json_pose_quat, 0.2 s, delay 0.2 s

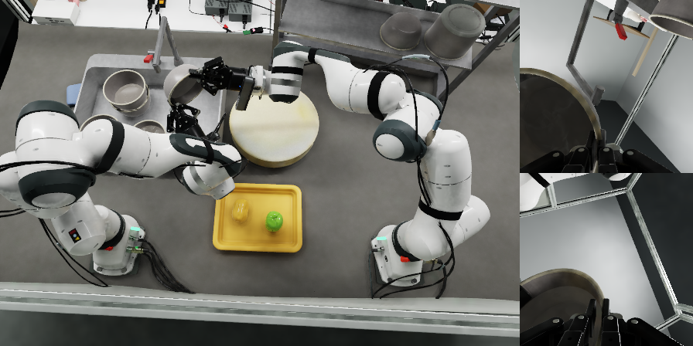R 431 223 417, -16 92 35, 36 -27 89, 11. L 384 303 327, 81 56 20, -45 80 -39, 8. Camera -190 7 1220, 35 0 -94, 4 -100 1
{"right": {"position": [0.431, 0.223, 0.417], "rotation": [0.198, -0.041, -0.569, -0.797], "gripper": 0.011}, "left": {"position": [0.384, 0.303, 0.327], "rotation": [0.771, -0.306, 0.553, 0.075], "gripper": 0.008}}

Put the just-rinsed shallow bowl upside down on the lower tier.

{"right": {"position": [0.430, 0.222, 0.419], "rotation": [0.200, -0.039, -0.567, -0.798], "gripper": 0.000}, "left": {"position": [0.382, 0.302, 0.327], "gripper": 0.046}}
